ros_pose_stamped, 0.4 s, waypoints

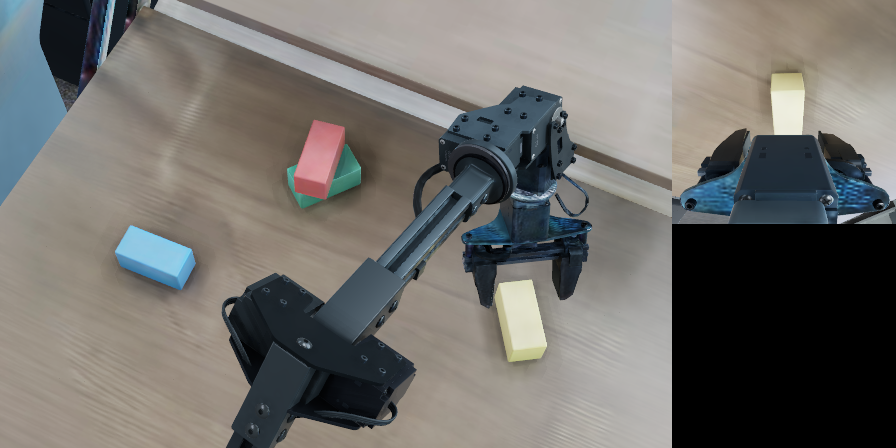R 393 -117 77, -33 -23 -91, 53 -84 2, 53. Camera 10 -139 851, 41 21 -89, 45 -90 0
pose: {position: {x: 0.3928, y: -0.1175, z: 0.0768}, orientation: {x: 0.940, y: 0.270, z: -0.195, w: 0.069}}
gripper: {position: 0.0532}

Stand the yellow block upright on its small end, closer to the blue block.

pose: {position: {x: 0.3937, y: -0.1200, z: 0.0300}, orientation: {x: 0.937, y: 0.276, z: -0.207, w: 0.059}}
